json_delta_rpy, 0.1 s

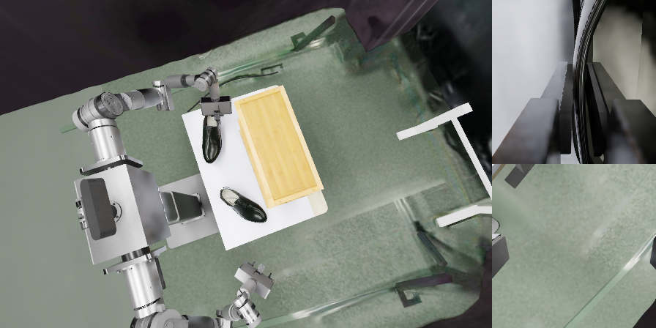R 384 -418 151, 33 0 -94, 62 -75 22, 80. L 417 348 92, -12 -40 -91, -97 26 1, 7. Camera 403 -119 1358, 6 16 -99, 95 -33 1

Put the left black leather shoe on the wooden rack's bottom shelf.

{"left": {"grip": 0.00}}
